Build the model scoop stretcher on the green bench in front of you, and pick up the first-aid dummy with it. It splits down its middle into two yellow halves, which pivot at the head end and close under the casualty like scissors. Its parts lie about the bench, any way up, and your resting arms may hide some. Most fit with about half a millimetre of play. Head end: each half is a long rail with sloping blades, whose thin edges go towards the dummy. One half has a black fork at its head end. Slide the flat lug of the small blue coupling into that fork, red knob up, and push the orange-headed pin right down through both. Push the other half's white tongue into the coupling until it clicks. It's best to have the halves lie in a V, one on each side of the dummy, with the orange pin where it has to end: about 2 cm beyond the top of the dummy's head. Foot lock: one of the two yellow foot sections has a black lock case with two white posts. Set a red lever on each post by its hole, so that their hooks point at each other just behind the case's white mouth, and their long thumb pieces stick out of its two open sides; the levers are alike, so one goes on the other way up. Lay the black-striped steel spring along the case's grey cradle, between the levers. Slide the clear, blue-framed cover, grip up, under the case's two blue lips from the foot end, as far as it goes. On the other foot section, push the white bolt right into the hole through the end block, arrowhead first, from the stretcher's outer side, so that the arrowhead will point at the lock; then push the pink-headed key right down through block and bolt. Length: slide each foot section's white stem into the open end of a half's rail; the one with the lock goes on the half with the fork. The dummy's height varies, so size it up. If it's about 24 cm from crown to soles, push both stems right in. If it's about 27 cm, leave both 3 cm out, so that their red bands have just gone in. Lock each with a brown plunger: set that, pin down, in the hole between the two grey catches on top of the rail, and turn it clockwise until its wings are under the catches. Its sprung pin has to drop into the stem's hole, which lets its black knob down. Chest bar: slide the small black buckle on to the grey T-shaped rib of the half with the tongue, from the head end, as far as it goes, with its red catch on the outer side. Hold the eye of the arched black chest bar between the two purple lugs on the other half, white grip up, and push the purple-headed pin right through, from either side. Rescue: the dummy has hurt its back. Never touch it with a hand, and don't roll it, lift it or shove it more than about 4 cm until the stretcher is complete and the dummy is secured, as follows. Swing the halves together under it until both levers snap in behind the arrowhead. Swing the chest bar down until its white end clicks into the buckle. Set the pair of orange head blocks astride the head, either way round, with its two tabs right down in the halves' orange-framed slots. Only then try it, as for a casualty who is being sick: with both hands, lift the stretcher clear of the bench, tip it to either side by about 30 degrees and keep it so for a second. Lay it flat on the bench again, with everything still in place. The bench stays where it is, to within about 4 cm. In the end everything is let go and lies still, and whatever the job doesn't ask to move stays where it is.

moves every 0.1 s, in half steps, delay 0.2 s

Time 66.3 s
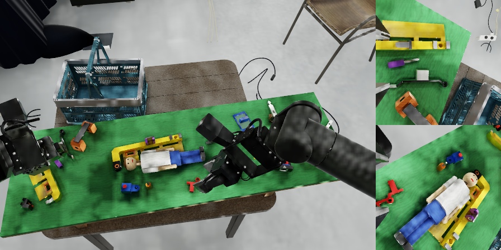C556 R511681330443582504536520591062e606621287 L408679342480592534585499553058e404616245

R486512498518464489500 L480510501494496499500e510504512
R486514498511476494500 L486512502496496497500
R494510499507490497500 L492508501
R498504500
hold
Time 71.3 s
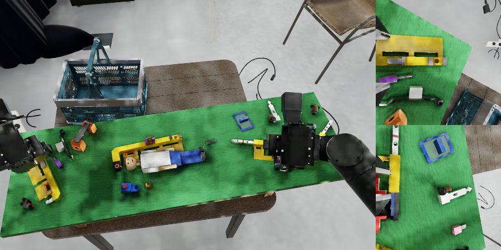C556 R566688359505586551600499491027e612637268 L401681342480594529582500557058e405615247

hold
R497494504
R498496502
R497496504
R499496504
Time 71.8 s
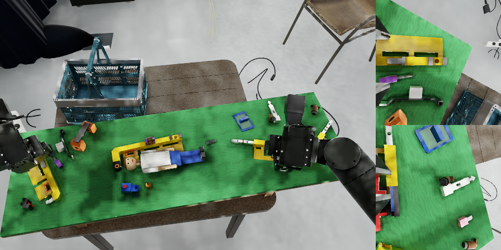C556 R568691360508586550599500484027e611639267 L401681342480594529582500557058e405615247

R497494504
R497494504
R497494504
R497494504
R497494504
R498496502
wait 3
R498502500500494500490
R498504498500488500490
R502510500500492498490
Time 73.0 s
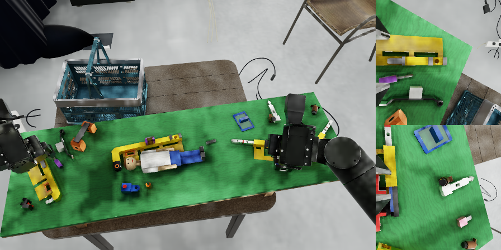C556 R568691360507586550599501485027e611639267 L401681342480594529582500557058e405615247

R504514501
R500514500
R498510498498492500490
R497510495498484500490
R502504498500490500490
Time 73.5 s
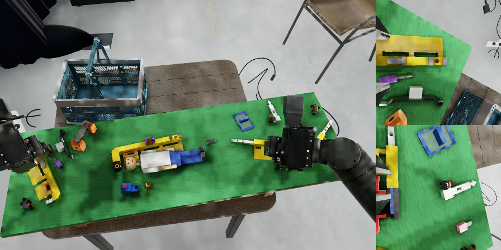C556 R567693360504586550600501490027e612638268 L401681342480594529582500557058e405615247

R504502499
hold
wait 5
R500502500500500498514
R500502500500500498507
R500500500500500500505
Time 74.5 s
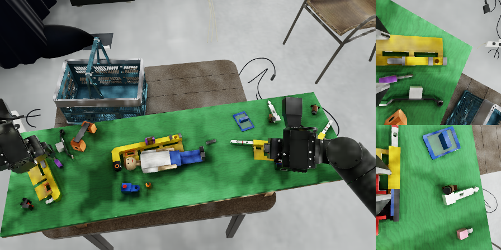C556 R567693360502587550600501495027e613637268 L401681342480594529582500557058e405615247

hold
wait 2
R499490496
R499480492
R502468488
R500460486
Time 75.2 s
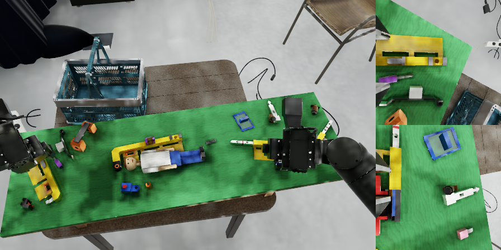C556 R567692359502587550600501495034e613637268 L401681342480594529582500557058e405615247

R500454488
R500454488
R501472494
R502492498
hold
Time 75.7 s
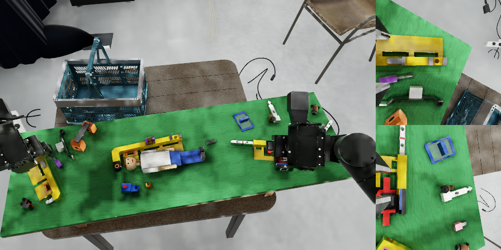C556 R567683356502587550600501495034e616635267 L401681342480594529582500557058e405615247

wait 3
R494490501506494503500
R488480500511488508500
R475480504522476512507
R465486506530466515507
R454496507529456511510
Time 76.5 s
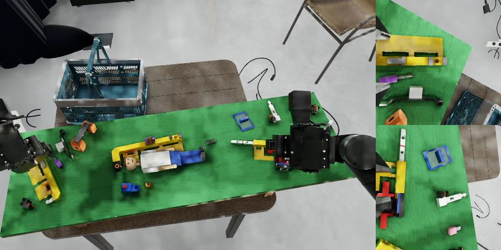C556 R565680356494583556600505503034e618634265 L401681342480594529582500557058e405615247

R450500508529450507506
R444502509526444502508
R446504508521442497506
R447500514517442493509
R451502516516442488506
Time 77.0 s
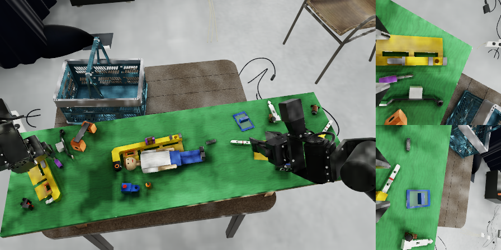C556 R551678359460565564588507548047e624631262 L401681342480594529582500557058e405615247

R451502516511442482509
R453502517508444477506
R450496518506444475507
R450498518504444472500
R454498519501448466500
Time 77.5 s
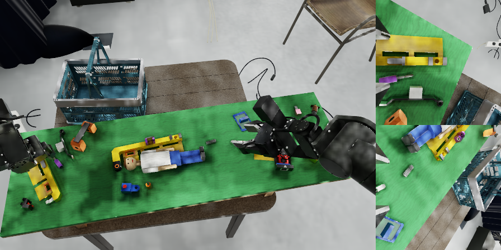C556 R539679362440568543551490586059e620624274 L401681342480594529582500557058e405615247

R457500517498452461500
R457498517496454459500
R461500518495456455500
R465500517494462450500
R469500517494466446500
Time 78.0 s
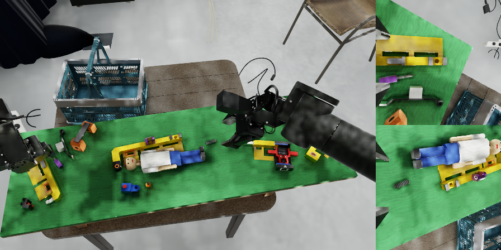C556 R528681364452587515503485599061e604615291 L401681342480594529582500557058e405615247

R475500516494472448500
R480502513494478450500
R488506512498488463500
R491510509500494476500
R501508506500498488500
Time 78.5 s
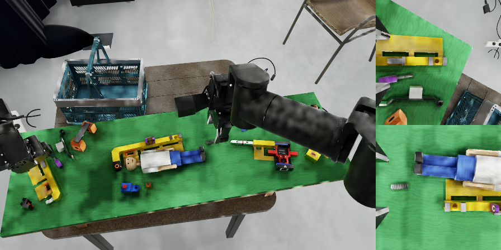C556 R521683366491600500473498596061e577606302 L401681342480594529582500557058e405615247

R499500504
R503496505
R501498504
hold
hold
hold
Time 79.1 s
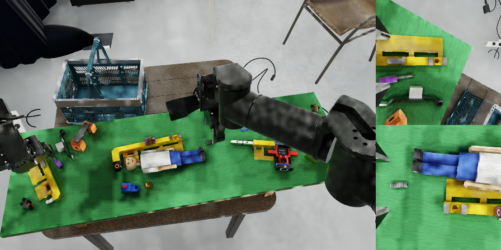C556 R521684367499600499472500596061e569605302 L401681342480594529582500557058e405615247

hold
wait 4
R500520500500498500471
R502540500500498500471
R505554497498498498480
R503556496498498498495
